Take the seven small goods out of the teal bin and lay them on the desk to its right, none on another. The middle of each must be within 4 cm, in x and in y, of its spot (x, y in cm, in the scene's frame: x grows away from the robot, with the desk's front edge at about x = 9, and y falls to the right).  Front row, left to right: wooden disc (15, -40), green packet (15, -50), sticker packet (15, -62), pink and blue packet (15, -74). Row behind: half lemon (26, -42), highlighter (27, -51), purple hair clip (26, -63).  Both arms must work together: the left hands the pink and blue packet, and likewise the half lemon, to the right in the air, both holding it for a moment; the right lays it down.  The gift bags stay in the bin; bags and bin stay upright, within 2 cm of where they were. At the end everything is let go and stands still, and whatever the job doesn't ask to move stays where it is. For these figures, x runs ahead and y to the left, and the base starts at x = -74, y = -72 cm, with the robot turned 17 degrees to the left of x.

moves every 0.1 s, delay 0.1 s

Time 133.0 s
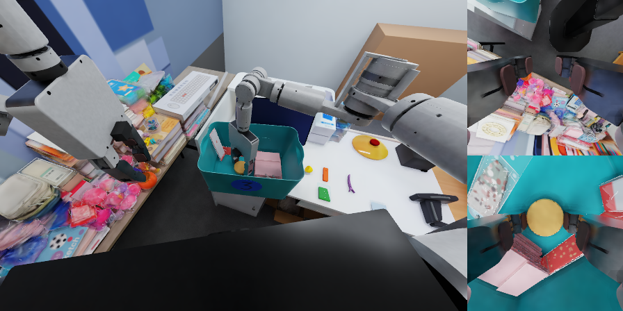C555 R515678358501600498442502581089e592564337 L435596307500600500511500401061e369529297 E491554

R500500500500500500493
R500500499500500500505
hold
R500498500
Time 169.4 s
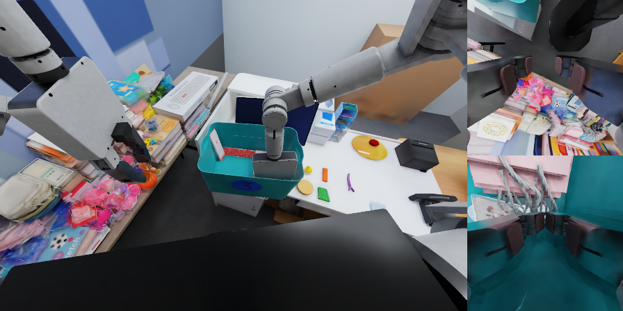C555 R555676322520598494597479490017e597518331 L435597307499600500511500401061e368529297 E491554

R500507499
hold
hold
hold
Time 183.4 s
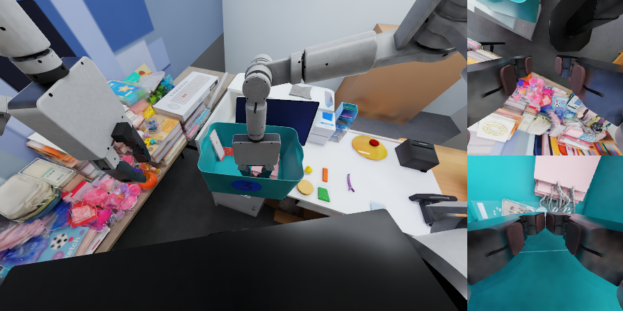C555 R530654330509599496599490489032e597517331 L435597307499600500511500401061e368529297 E491554

R511482531501501504524
R512483535502501505518
R514484536502501505522
R514484536502501504517
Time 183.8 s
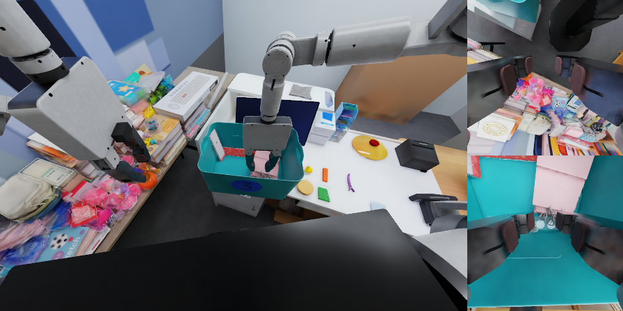C555 R536647344503600497599497490068e609515331 L435597307499600500511500401061e368529297 E491554

R511487529502501503515
R509490523501500502510
R504495512
R501498503
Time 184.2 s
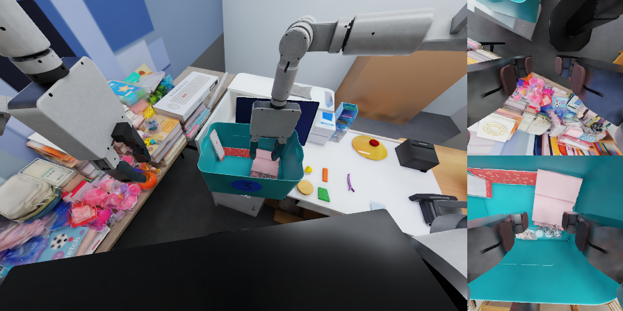C555 R540643355500600500599500489082e615515330 L435597307499600500511500401061e368529297 E491554

hold
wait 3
R501509498500502501488
R501518496500504501488
R502524494500505501482
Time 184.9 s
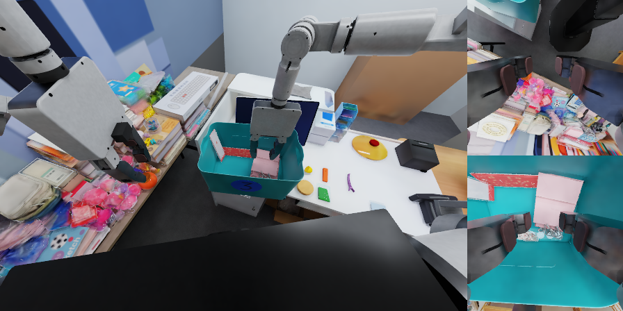C555 R539645354499600500599501487071e616515330 L435597307499600500511500401061e368529297 E491554

R502527492500506501482
R503525493500505500489
R503523494500503500491
R501519497
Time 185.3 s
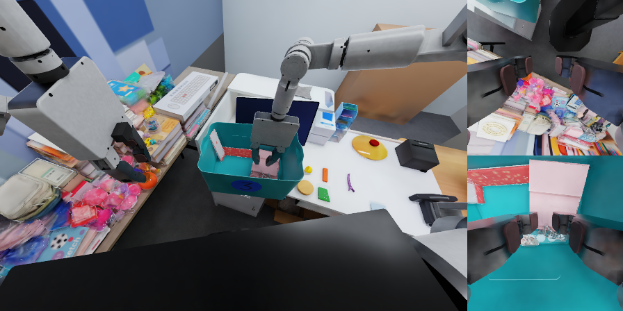C555 R540655351498600500598502479040e618519332 L435597307499600500511500401061e368529297 E491554

R501516499
R500509499
hold
hold
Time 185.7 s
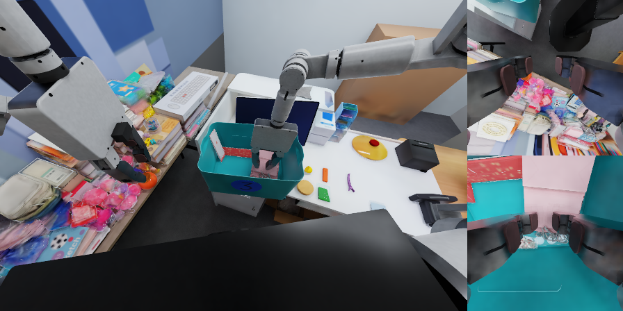C555 R541661350498600500598502479042e617522333 L435597307499600500511500401061e368529297 E491554

hold
R500500500
R500502500
R500502501
R500502500
hold
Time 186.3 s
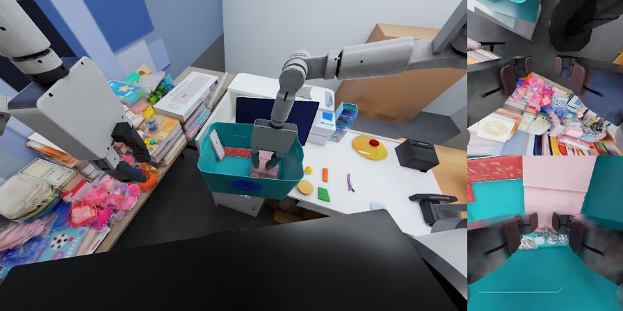C555 R540662350498600500598502479042e617522333 L435597307499600500511500401061e368529297 E491554

R500501500
R500502500
R500503500
R500502500
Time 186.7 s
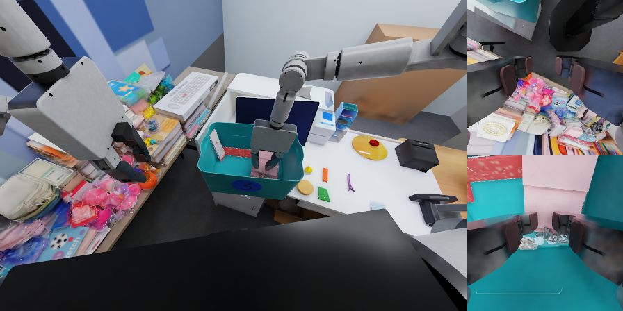C555 R540662350498600500598502479042e617522333 L435597307499600500511500401061e368529297 E491554

R500501499
R500502500
R501502500
R501502499
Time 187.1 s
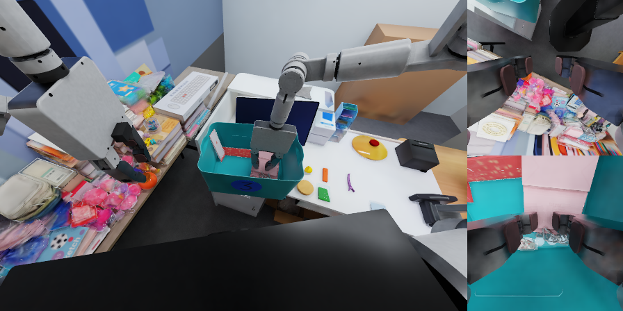C555 R540663351498600500598502479042e617523333 L435597307499600500511500401061e368529297 E491554

R500502500
hold
R500501500
R500502500
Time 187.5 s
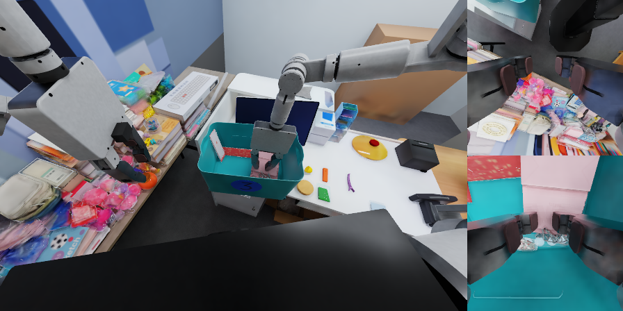C555 R540664350498600500598502479042e617523333 L435597307499600500511500401061e368529297 E491554

R500503499
R500503499
hold
hold
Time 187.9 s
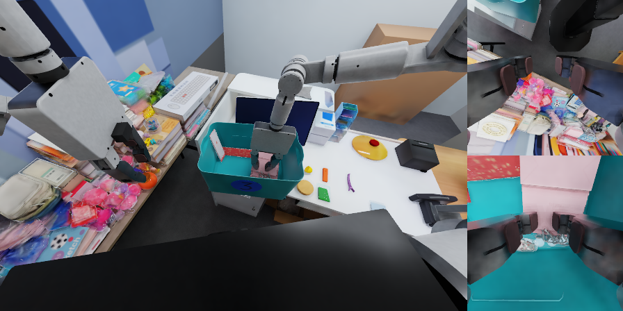C555 R540665351498600500598502479042e617524334 L435597307499600500511500401061e368529297 E491554

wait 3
R501501499500499500500
R503501497500497499500
R504500496500496499500
R504500496500495500500
R504500496500495500500
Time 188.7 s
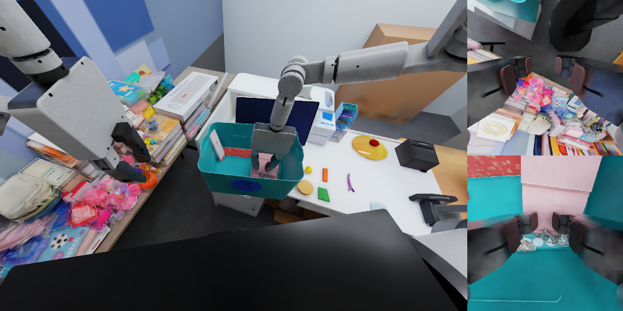C555 R541665350498600500599502483041e617524334 L435597307499600500511500401061e368529297 E491554

R504500496500495500500
R505500496500495500500
R505500496500495500500
R504500496500495500500
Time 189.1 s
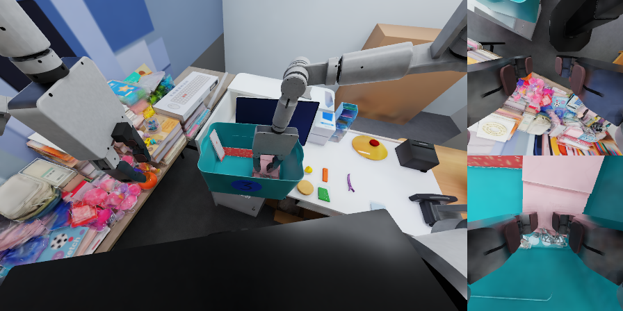C555 R543665348498600500600502492041e619523333 L435597307499600500511500401061e368529297 E491554

R504500496500495500500
R503499497500497500500
hold
hold
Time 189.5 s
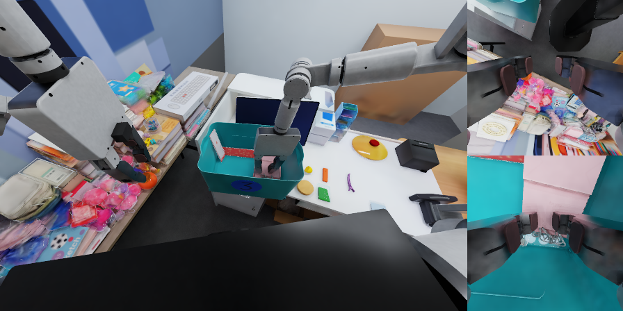C555 R544665347498600500600502496041e621523333 L435597307499600500511500401061e368529297 E491554

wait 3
R500490500500500500506
R500481500500500500506
R492477498500501500500
R484477495500503500500
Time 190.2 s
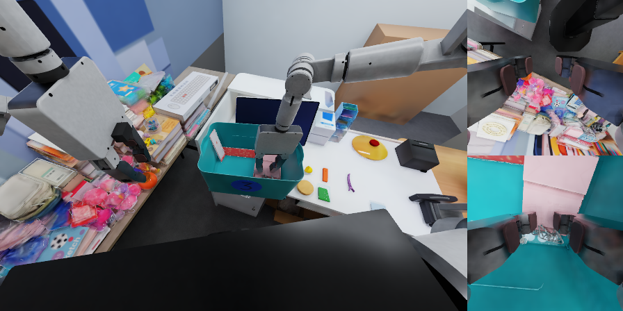C555 R545661346499600500600501496047e620521332 L435597307499600500511500401061e368529297 E491554

R472486492500505500512
R464496489500507500512
R462500486500507499514
R463500485500506499511
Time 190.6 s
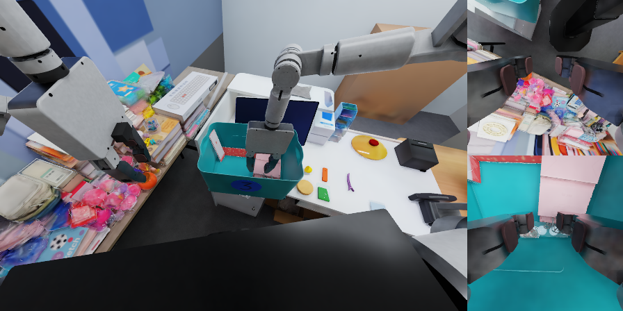C555 R533656342499600500599501487063e610518332 L435597307499600500511500401061e368529297 E491554

R461500485500506500517
R462501486499507500515
R473506490499505499500
R484510493
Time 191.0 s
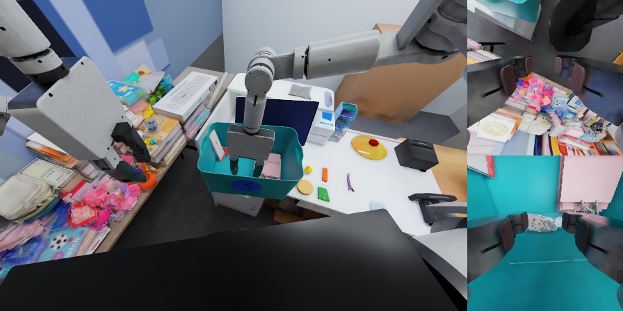C555 R515657335499600499597500477083e595520332 L435597307499600500511500401061e368529297 E491554

R493506496
R498502499
hold
hold
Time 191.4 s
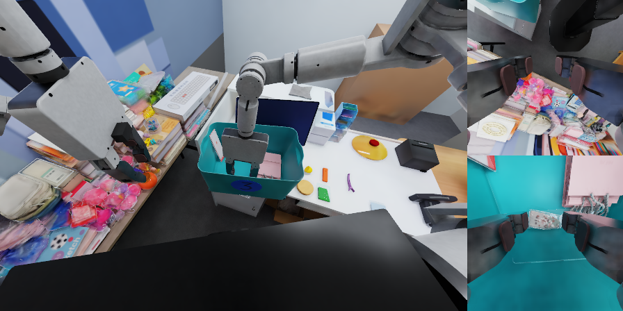C555 R514658334500600498597499477084e591521332 L435597307499600500511500401061e368529297 E491554

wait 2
R491504500501500502488
R481508499501499505488
R474512498501497506481
R469514498501497507481
R469515497501497507479
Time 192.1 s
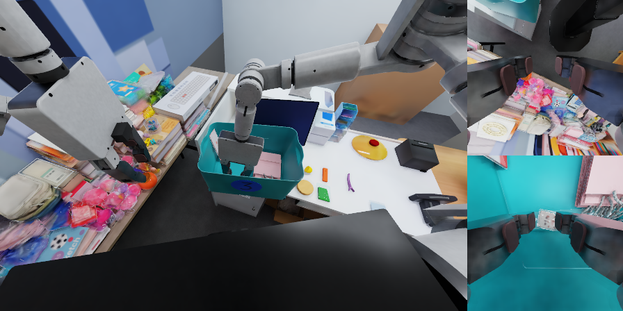C555 R505662335493600501597507478052e590524332 L435597307499600500511500401061e368529297 E491554

R469514497501497507483
R475517498500497505491
R482519498500498504493
R491520498
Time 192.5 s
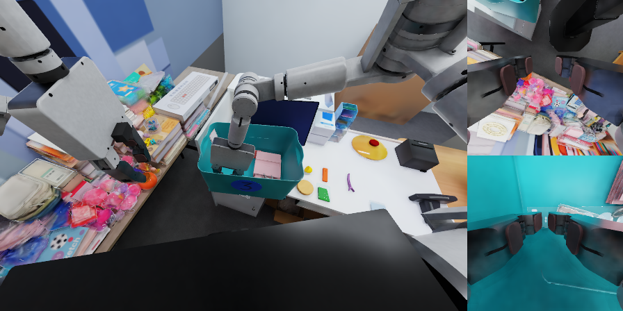C555 R493669334483599501597517483024e587530334 L435597307499600500511500401061e368529297 E491554

R499521499e498519504
R500517499e498517504
R499513498
R500506499
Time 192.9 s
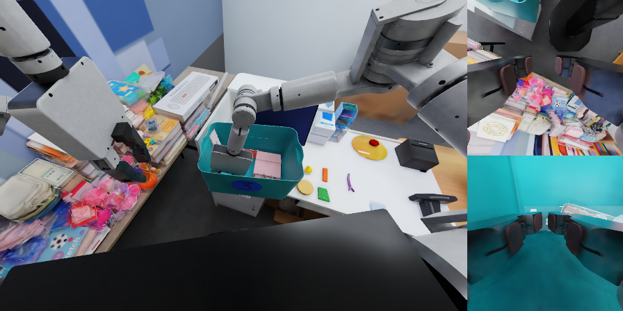C555 R491677333482598501597518483023e587537335 L435597307499600500511500401061e368529297 E491554

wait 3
R500501500
hold
R500501499
R500502499
R500502500
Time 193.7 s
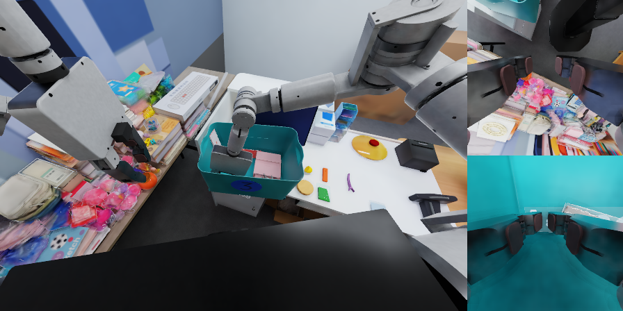C555 R491679334482598501597518483023e586538336 L435597307499600500511500401061e368529297 E491554

R500502500
R499502500
R500502500500499499500e500508501
R500502500e500509502
